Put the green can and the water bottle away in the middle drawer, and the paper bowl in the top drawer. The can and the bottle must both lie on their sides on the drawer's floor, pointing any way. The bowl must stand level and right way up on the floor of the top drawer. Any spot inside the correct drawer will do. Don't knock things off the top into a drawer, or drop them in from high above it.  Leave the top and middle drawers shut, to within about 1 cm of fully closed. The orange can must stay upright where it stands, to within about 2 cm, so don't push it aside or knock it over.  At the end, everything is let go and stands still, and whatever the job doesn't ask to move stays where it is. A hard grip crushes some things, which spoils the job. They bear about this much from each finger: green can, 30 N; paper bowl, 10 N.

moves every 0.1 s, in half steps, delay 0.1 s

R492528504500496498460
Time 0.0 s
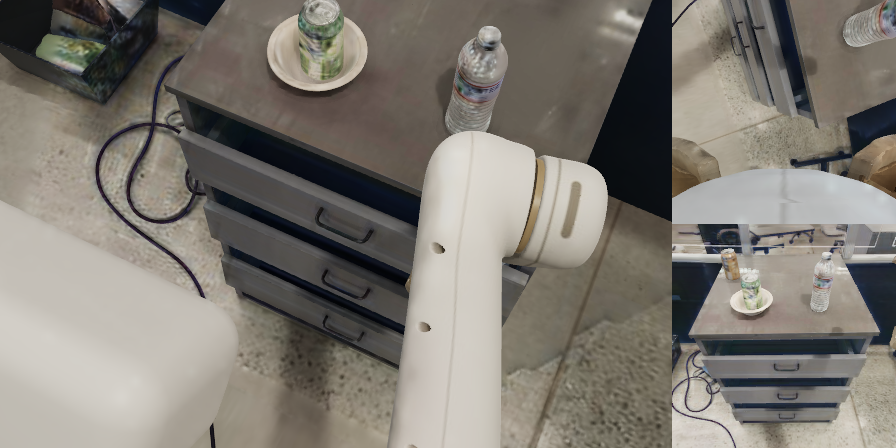C562 R537679345504591542436535431170e488646240

R483554511502492494460
R479568509502490494460
R478566507502490494460
R478568507502490494460
R486542503500494496460
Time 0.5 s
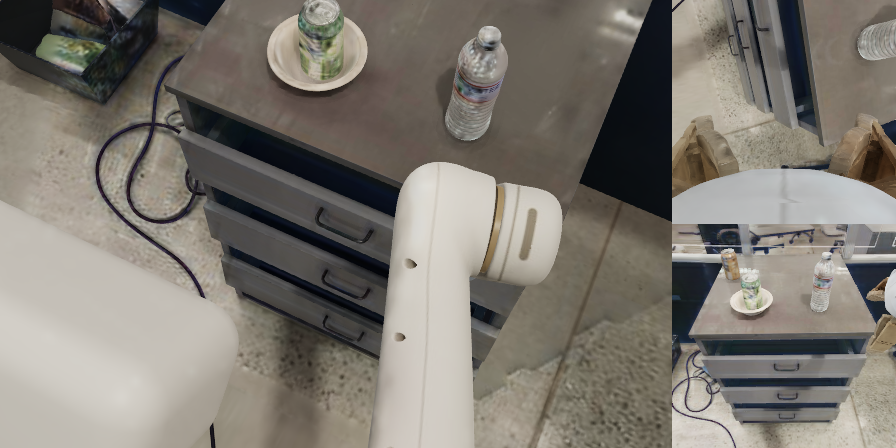C562 R533693349505590544444539427102e485646237

R488542501500494496460
R483554509501490492460
R479570509501490492475
R486542503500494496490
R486544503500494496500
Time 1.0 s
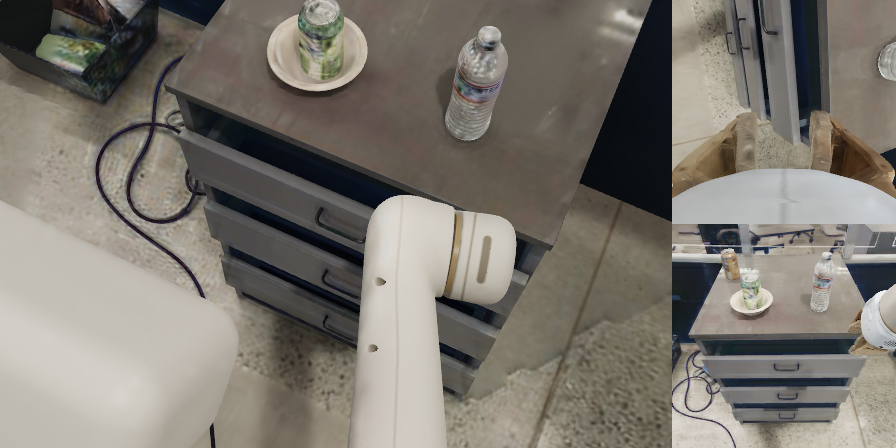C562 R529707351506589545451542424041e483646236

R483556509502490494500
R479570509502488494500
R488544505500494496500
R486546503500494496500
R483560509502490494500
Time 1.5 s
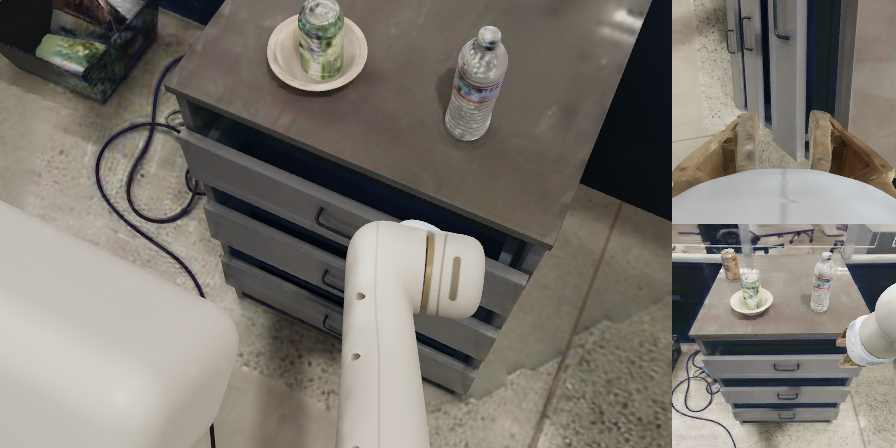C562 R526719354507588547459545421040e483646236

R479574509499488492500
R486548505500494496500
R484548505500494498500
R483560511502492494500
R479576511500490494500
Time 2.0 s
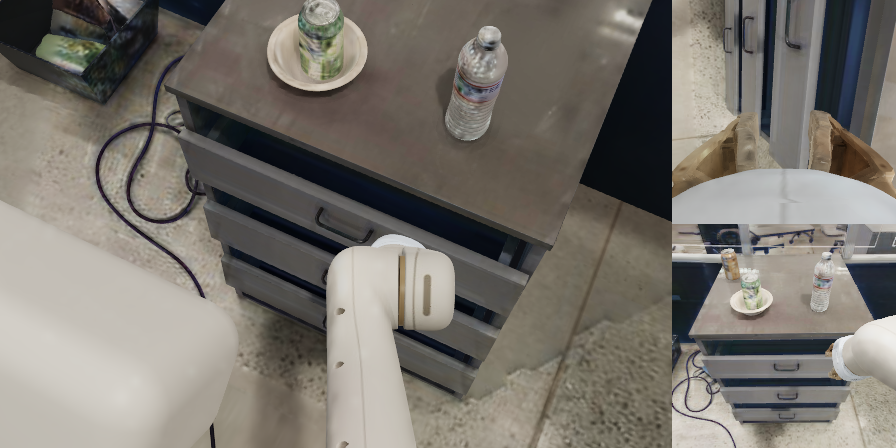C562 R522732356508587549467549419040e484646238

R482550507500492498500
R484550507500492498500
R483560513504490496500
R477576513502490496500
R484550505500494498500
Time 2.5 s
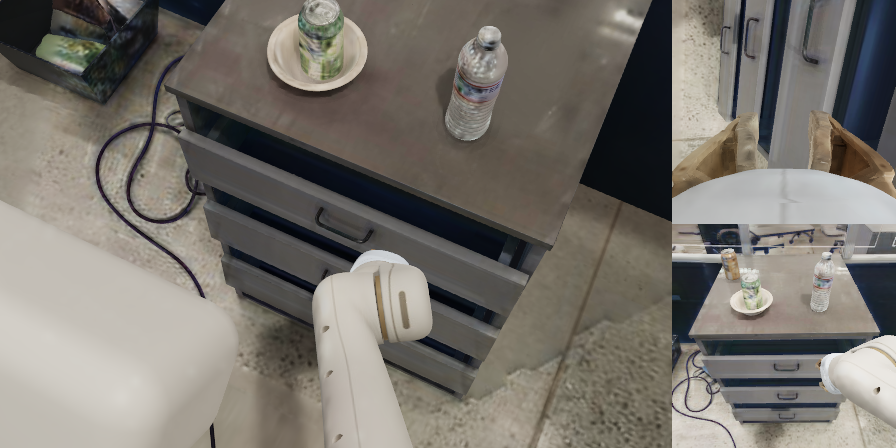C562 R518747359508585552476552418040e488647243

R482550507502492498500
R483560513506492496500
R477576511504490498500
R482552507500492500500
R484552507502494500500
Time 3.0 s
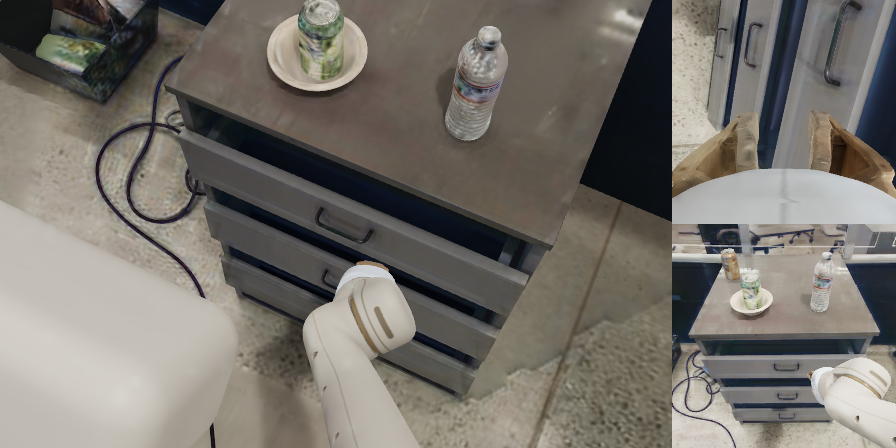C562 R515761362507583555483556419040e493648250

R483562513506492498500
R477578511504490500500
R484554507502494502500
R490556503504496502500
R489564509508494501500
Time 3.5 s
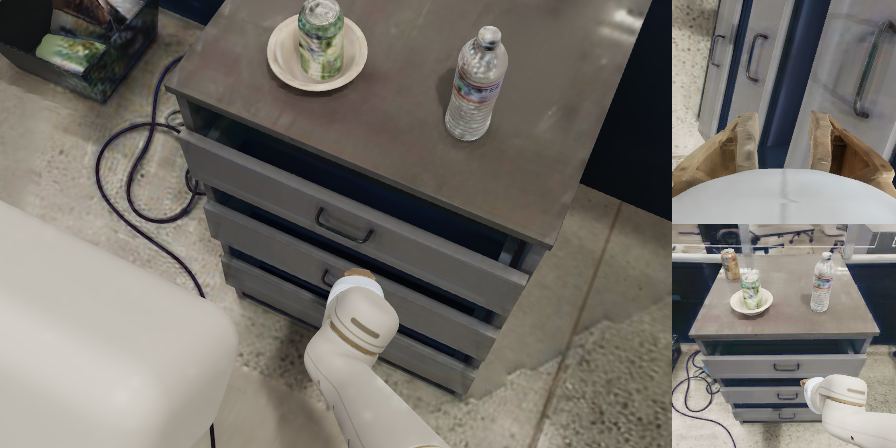C562 R511774366505580560489560421040e502653258

R487580509508494505500
R494556502504500506500
R496556502504500506500
R493562512510498503500
R489580511512498507500
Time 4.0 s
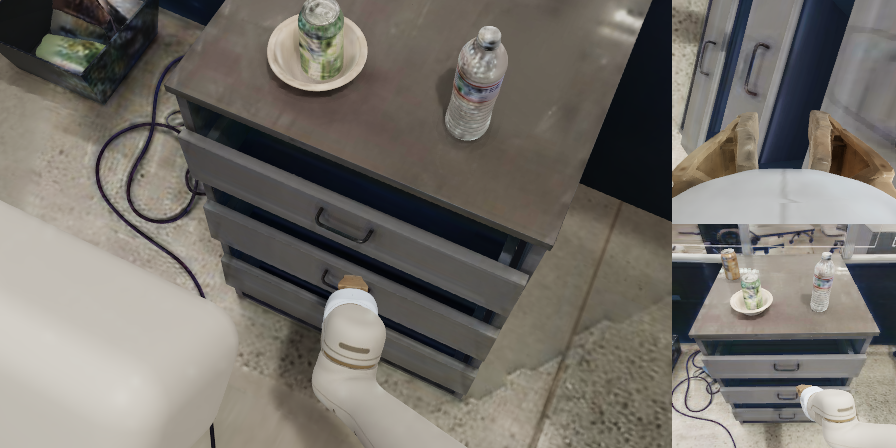C562 R509787369502575566493566425040e517666260

R492556503506500508500
R494556504509500509500
R493560516517498509500
R491582511515500513500
R494558504509502511500
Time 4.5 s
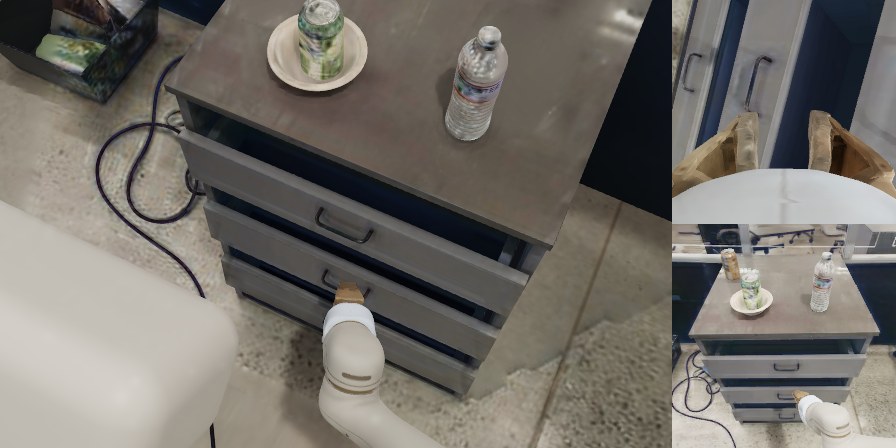C562 R507802373497566575493575434040e535691259

R495554508511502513500
R497560518519500513500
R495576512519500517500
R497576516521502519500
R498574524521504519500
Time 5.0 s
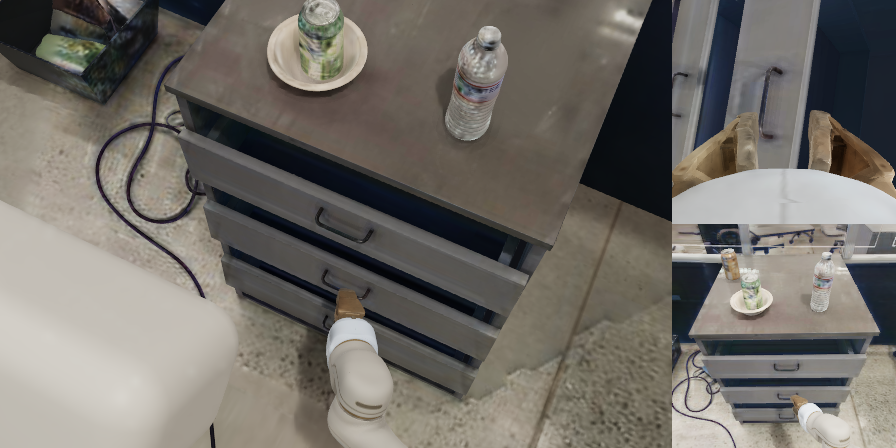C562 R506816377490554584487583445040e547721253

R497560516515504517500
R493544522509502511500
R496530532504502506500
R492524535504500506500
R492516525
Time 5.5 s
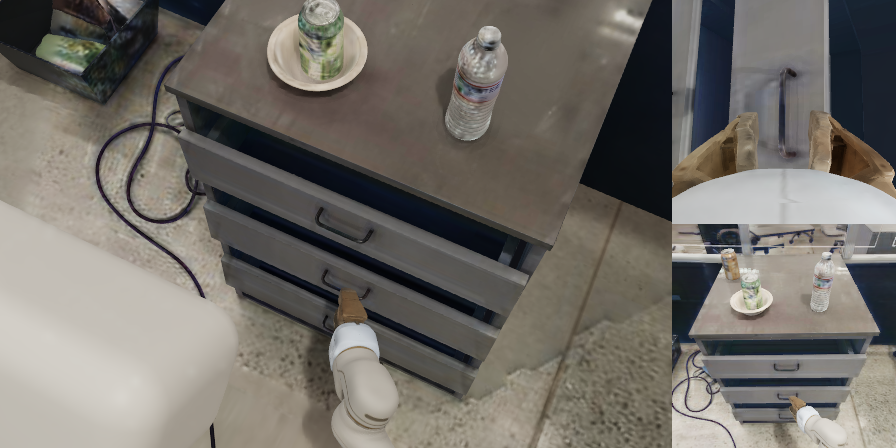C562 R506827384488544589478586455040e549748250

R493514518
R495510520
R495508520
R497506516
R497504514
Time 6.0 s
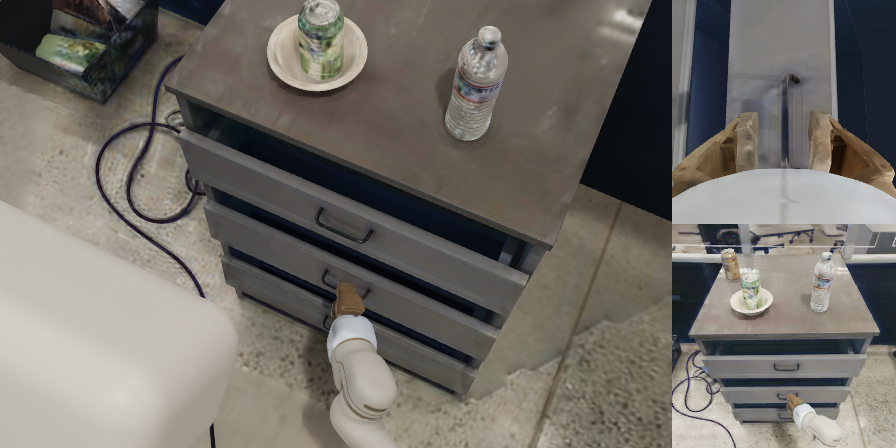C562 R505831388487543589477586455040e550753254

R497504512
R497504512
R499504514
R499502510500500500460
R498500504500500500460
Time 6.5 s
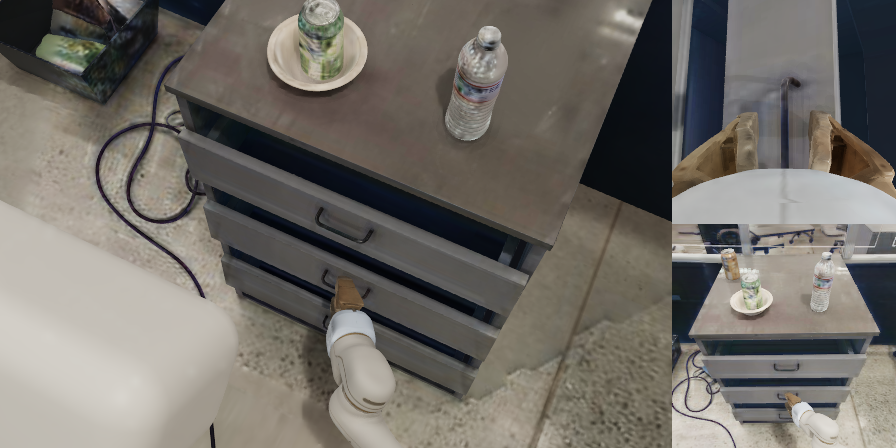C562 R504832391487543589477586455033e550755256

R500500502500500500474
R500500502500500500493
R498500500500500500494
R498500500500500500494
R500500500500500500494
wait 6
R486500475
R475500449
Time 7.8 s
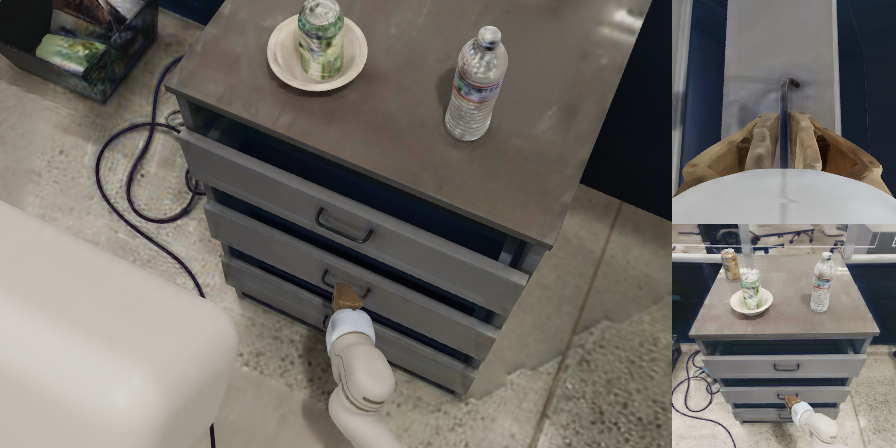C562 R504832391487543589478587455006e550755255

R464500430
R463500426
R463500426
R477500453
R477500455
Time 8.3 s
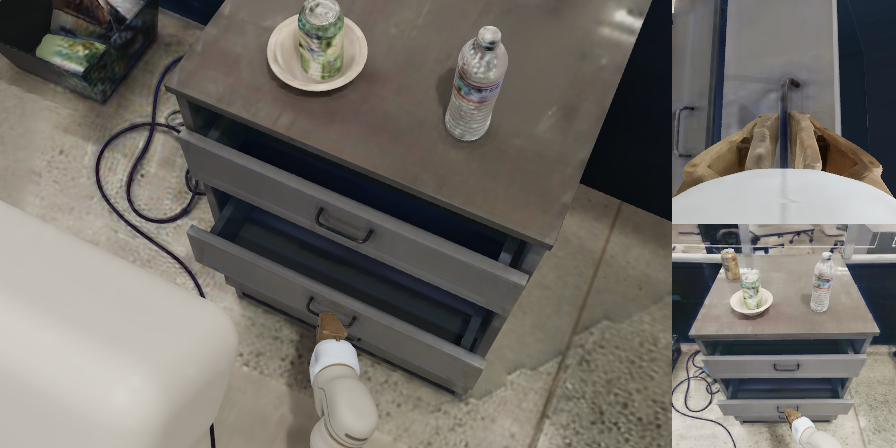C562 R497832376487543589478587455006e547758242

R472500444
R463500426502498502494
R477500451
R477500453
R472500442
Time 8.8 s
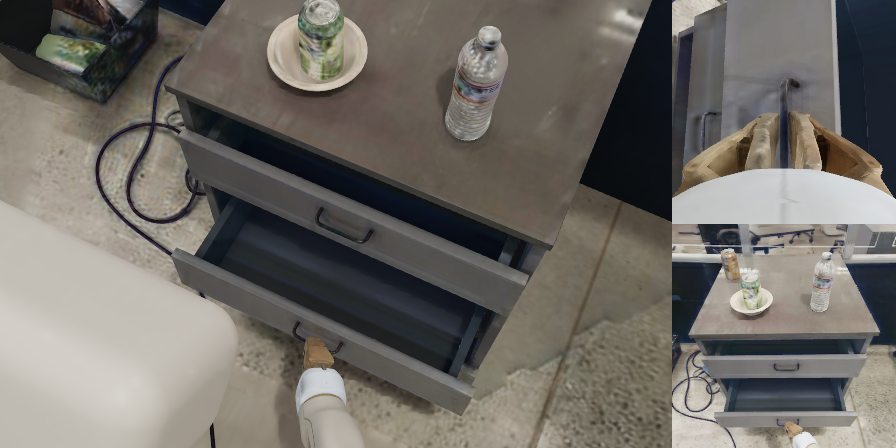C562 R491832364486542590477587456006e542760229

R463500426
R477500451
R477500455
R475500449
R472500444
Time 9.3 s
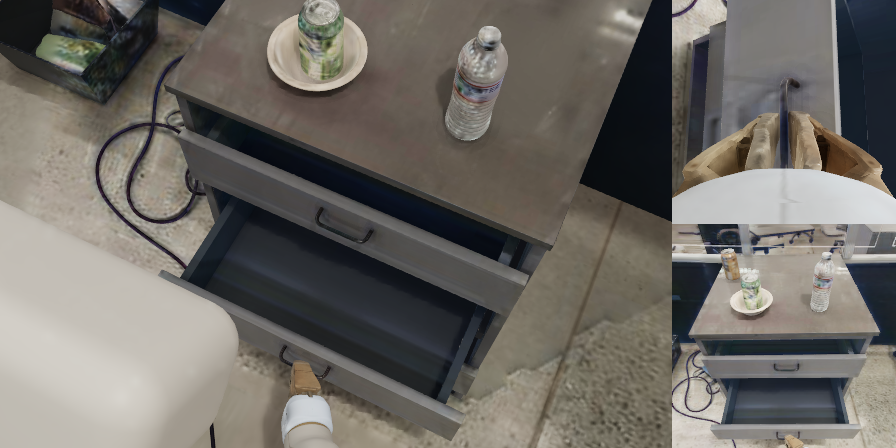C562 R485832352486542590477587456006e537761218

R479500455
R486500471
R488500475e478500465
R488500475e478500467
R489500477
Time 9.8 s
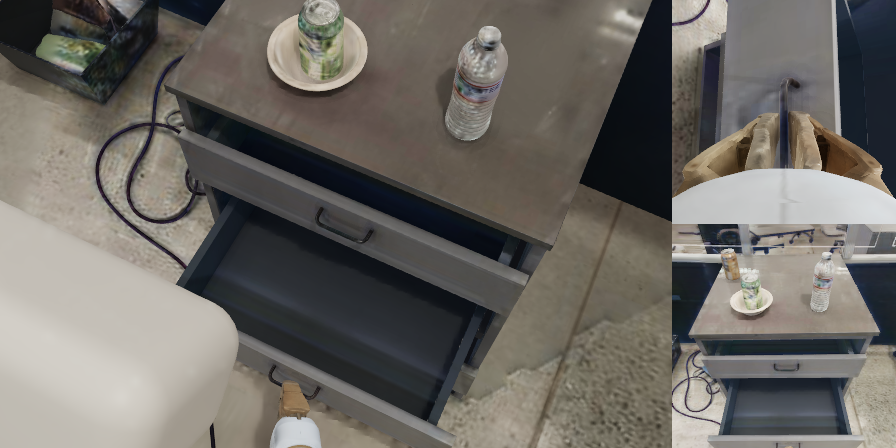C562 R480832344486542590478587456006e532761208

R491500481
R493500482
R493500484
R493500484
R493500484
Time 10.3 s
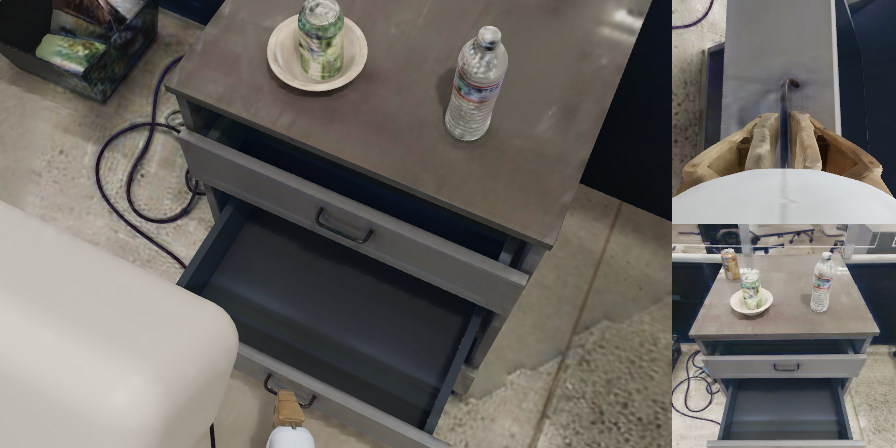C562 R479832340486542590477587456006e529761204

R493500486
R495500490
R498500494
R498500496
R498500496
R498500496
hold
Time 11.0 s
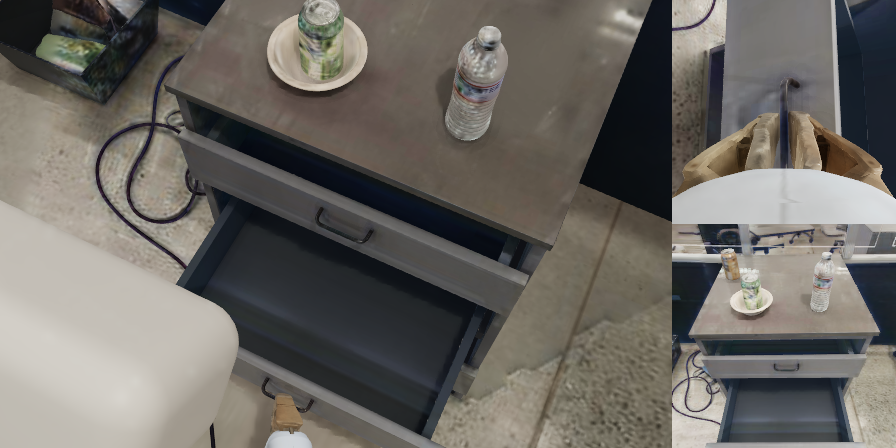C562 R478832338486542590477587456006e528760203

hold
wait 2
R500500500500498500524
R500500500500498500524
R502500500500500500518
hold
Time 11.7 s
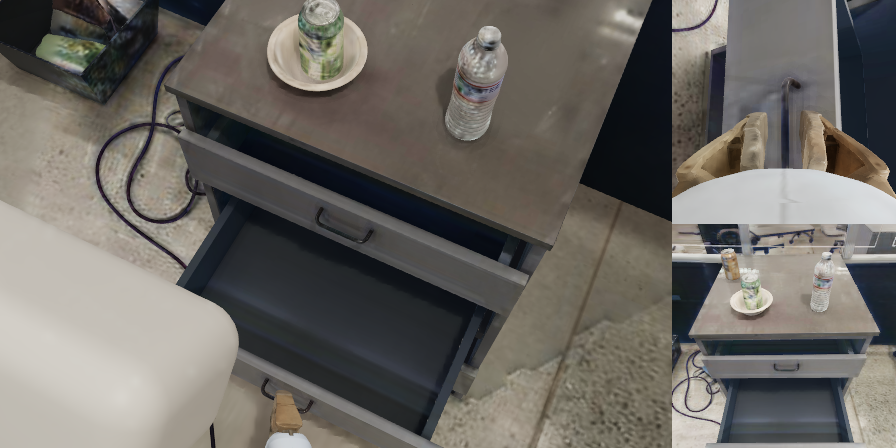C562 R477832338485542590478587456027e527759202

hold
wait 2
R505482478
R507466455500500498500
R506430466501498482500
R501400490502494470500
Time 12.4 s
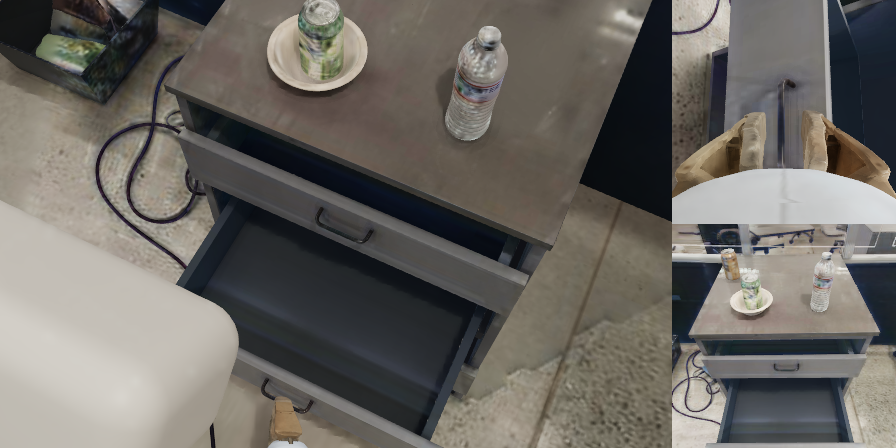C562 R477827333485542590479587456028e525752199

R497386512504492464540
R497386520504492462540e500392528
R496388532504490464540e503392540
R502390538504490464540
R507392548504490462540
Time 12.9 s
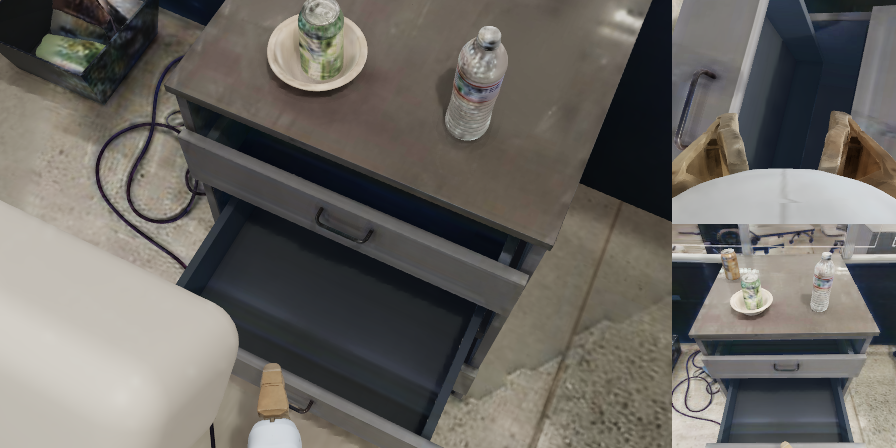C562 R477799338493542590507590458081e524726204

R509396552504490462540
R507396554504490462525
R512396555504492462511
R514394557504492462500
R514394557504492462500
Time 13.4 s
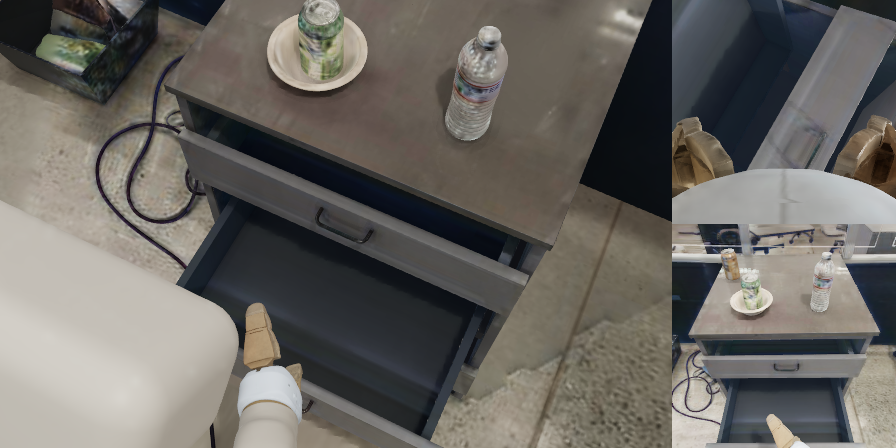C562 R480773351499541591538584462129e520697218

R514394559504492462500e436398528
R514394559504492464500e431408524
R514396561504492464500
R514398565504492462500
R512402569504492462500
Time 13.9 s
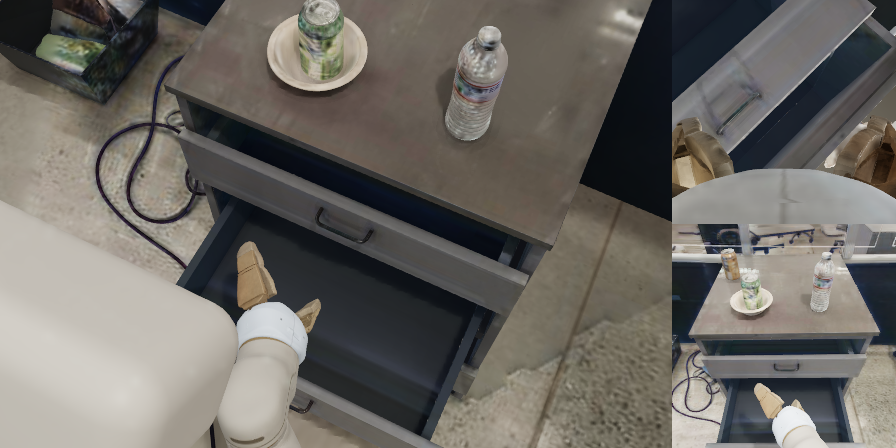C562 R484747366505537593565569468129e505673226

R513404573506492462500
R511410579506490462500
R511414583504490462500
R508418592504490462500
R506422596506490462500
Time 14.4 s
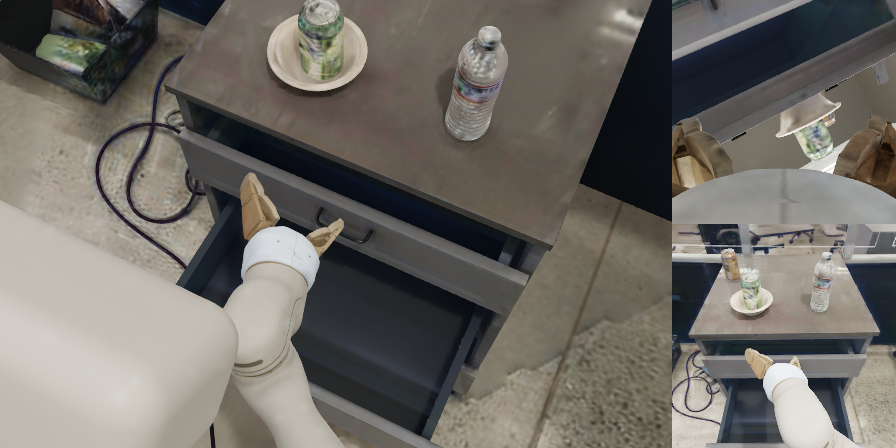C562 R490726385511532594587543475129e497660238

R501440586504490470500
R501454574502492476500
R502460568503492478500
R499474544503494486500
R501478546503496488500
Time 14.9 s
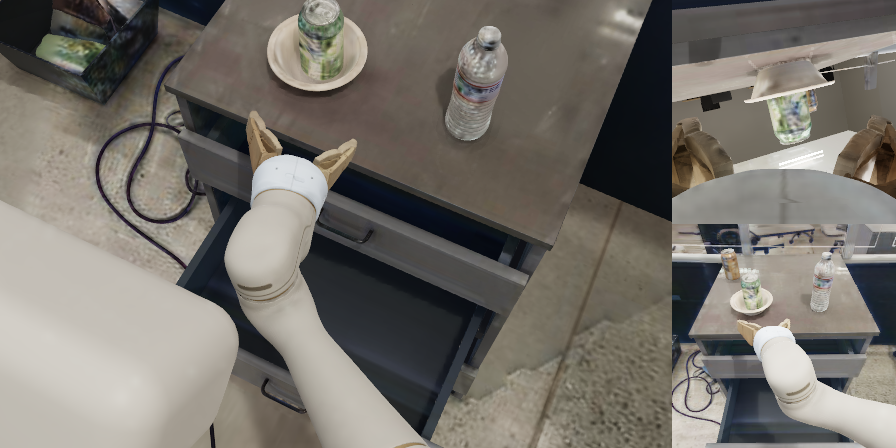C562 R492713403512526596596521482129e503658253

R509480554503496484500
R505480554501496486500
R503486544501496488500
R500490528501496492500
R502494524502498494500
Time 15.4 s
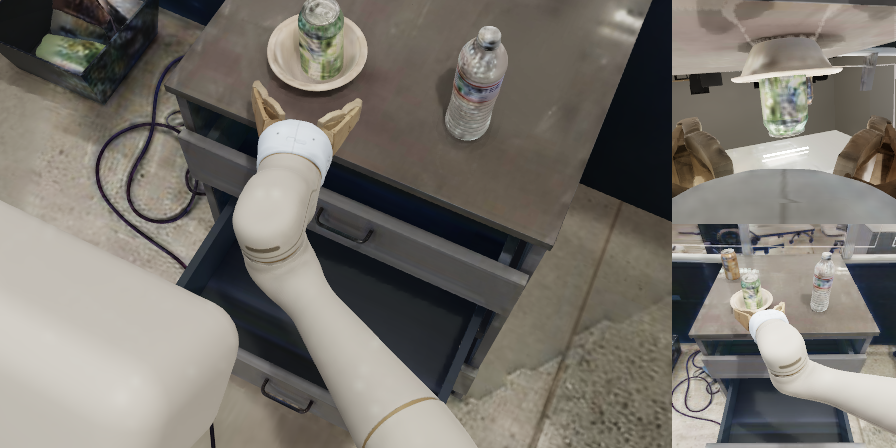C562 R494708414513523597599509485129e507659262

R504494524502498494500
R503496522500498494500
R503496518
R501496516502500496500
R501496514
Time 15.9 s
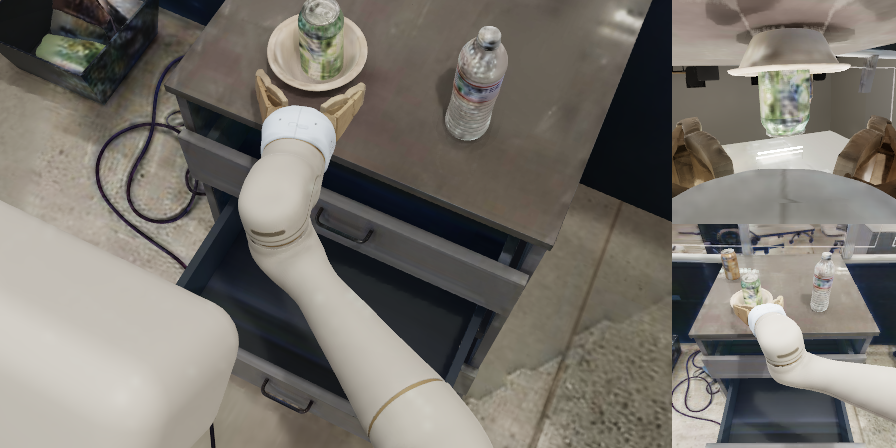C562 R495707418513522597599503486129e509660266

R503498514500498496500
R503496514
R501498512
R499500508
hold
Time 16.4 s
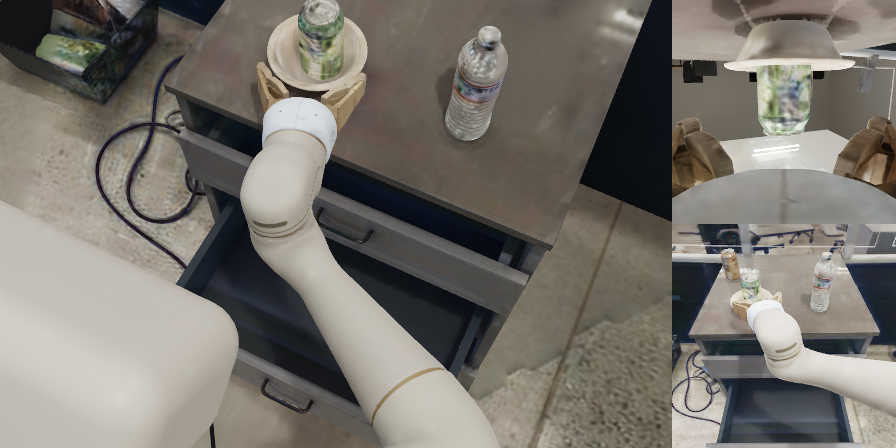C562 R496706421512521597599501487129e510660269

hold
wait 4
R500508528
R500514558
R495514546
R495514546
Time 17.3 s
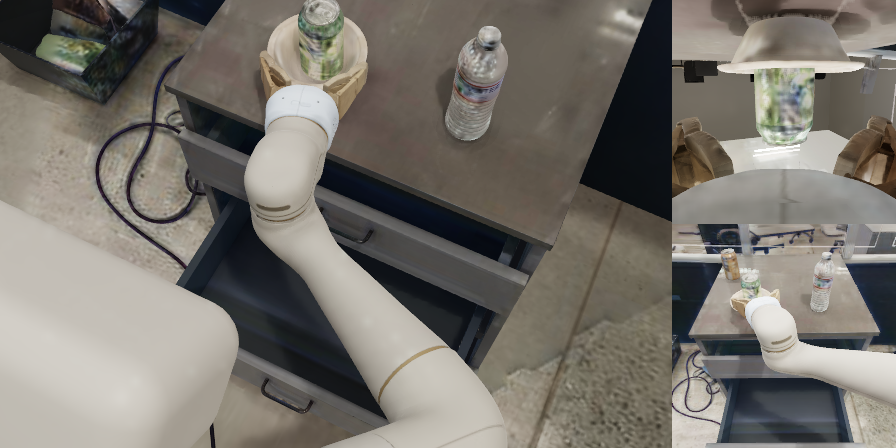C562 R496707428513521597599501487129e513663275

R504514560
R500518558
R498518556500498500492
R504514560500500498492
R501512540500500500484
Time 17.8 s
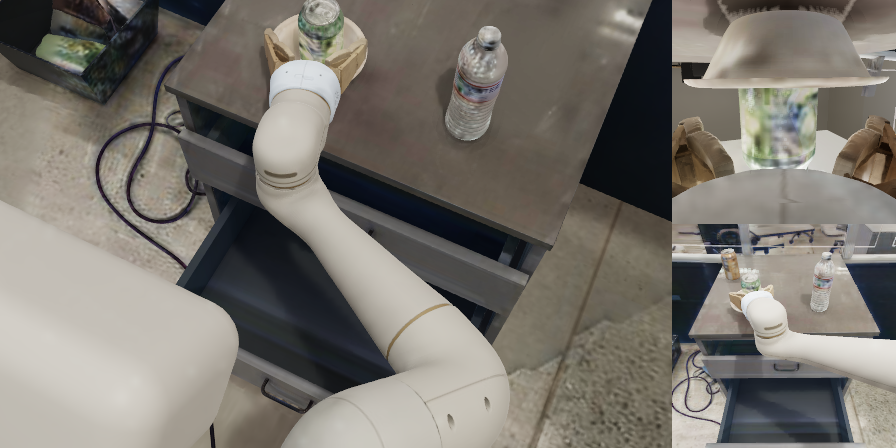C562 R497710441513521597599500487124e517668288

R495508514500498502484
R498500502500500500484
R500498500500500500484
R500498500500500500484
R500498500500500500484
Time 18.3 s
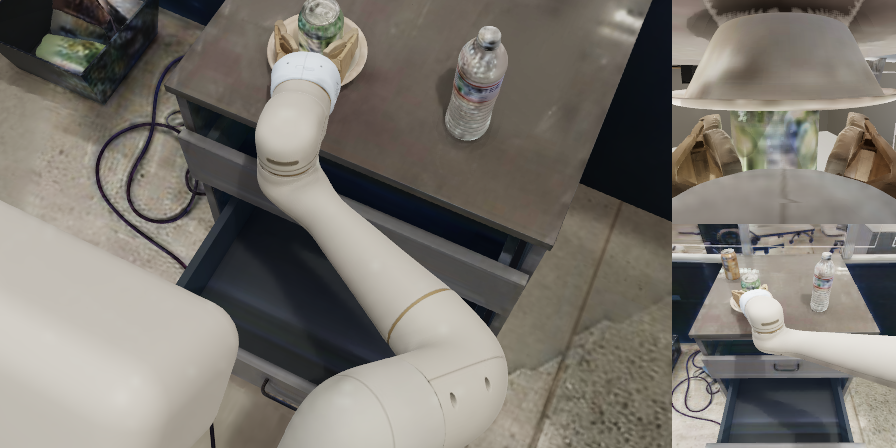C562 R497711445512521597599501487096e518670292

R502498500500500500484
R500498500500500500484
R500500498500500500484
R500500498500500500484
R500500500500500500484
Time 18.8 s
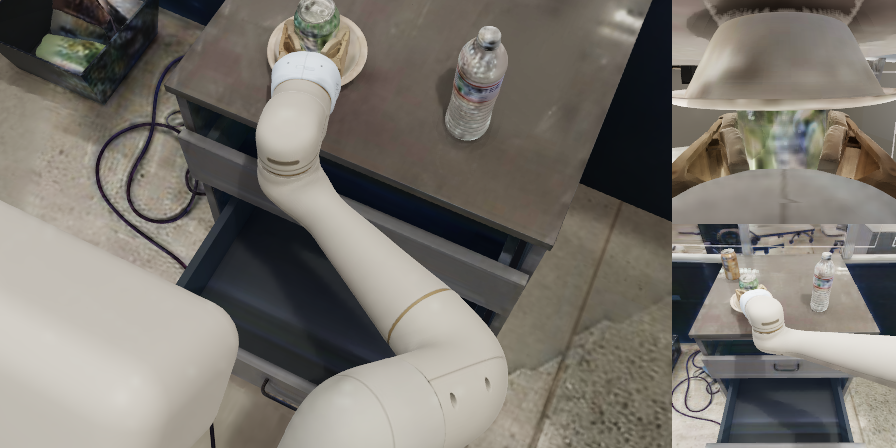C562 R497711445512521597599501487068e518670292

R500500500500500500488
R500500500500500500489
R500500500500500500492
hold
hold
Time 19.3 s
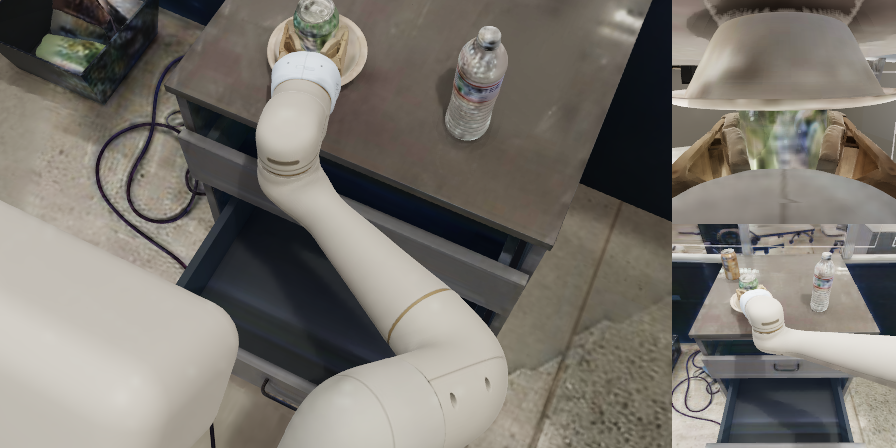C562 R497711445512521597599501487065e518670292

hold
R500478496
R499458492
R499432490
R497422488
R495426490
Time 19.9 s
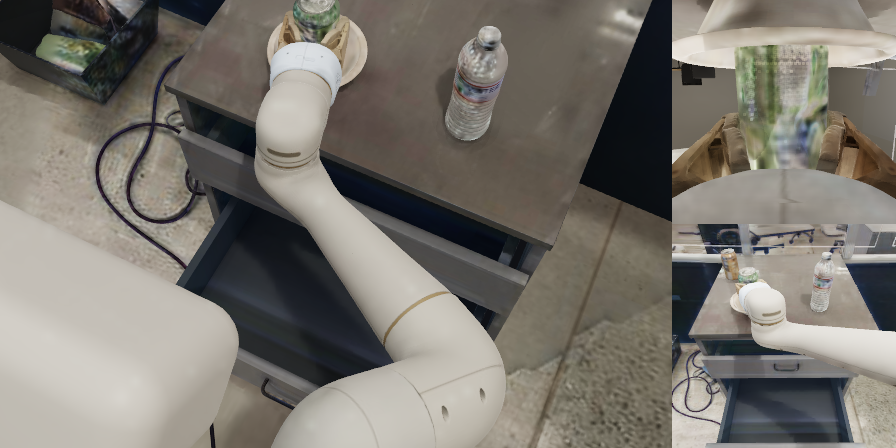C562 R497704443512522597599501487065e515666289

R497438492
R498466496
R498484500
hold
hold
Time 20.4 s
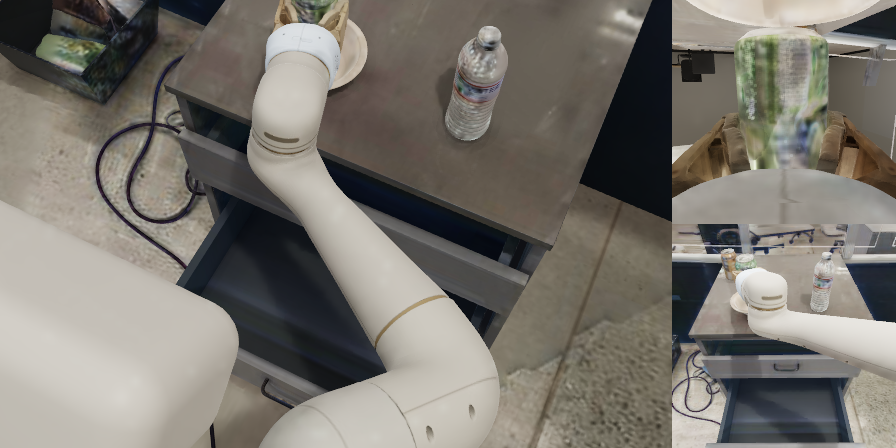C562 R497694441513521597599501487065e511662285

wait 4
R491480485498504504490
R482460467495508508490
R469464448493512512490
R462484438493516514490
R462498436491516515490
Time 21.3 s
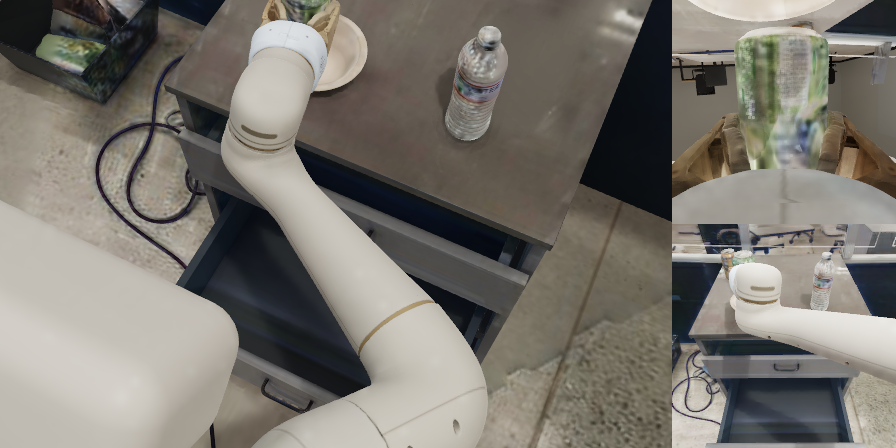C562 R493689434517527595598508480065e507658280

R466504436489516517490
R466508434489516517490
R468510440491516515490
R470514442491516517490
R468522440489518519490
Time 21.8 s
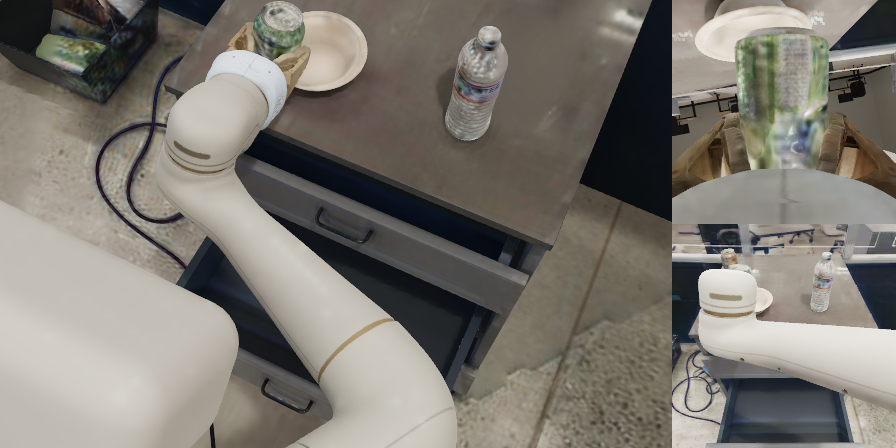C562 R484692419526539588591521464065e500653271

R475520451489516515490
R473524454489516515490
R471532448487520519490e479488487
R475526459491514515490
R474526464493512514490
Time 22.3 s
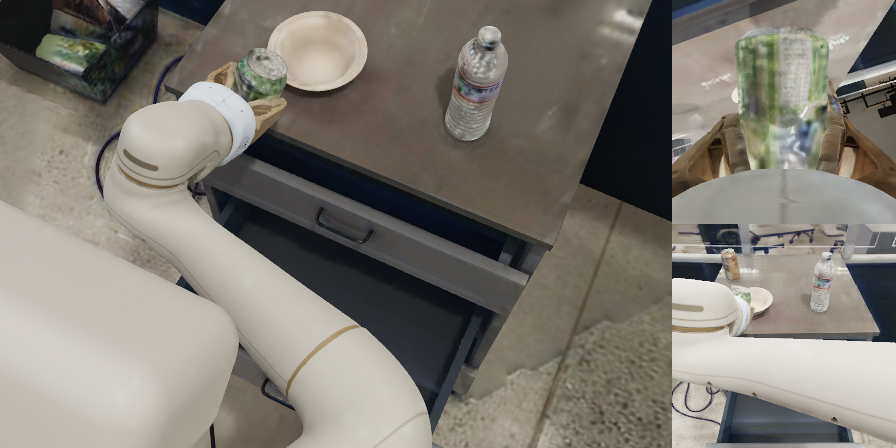C562 R477699406531553579579531447065e496651267

R473542456487518521490
R480534465489514515490
R482538471491514515490
R478554463487520519490
R480544473489514515490
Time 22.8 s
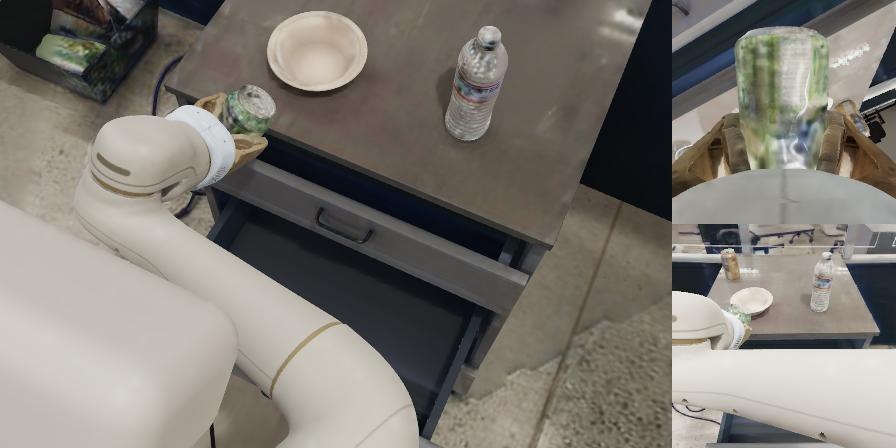C562 R472708397533565569565538434065e494650268

R481548477489512515490
R482560471487518521490
R485552479489514517490
R487554483489514515490
R485568479487518519490
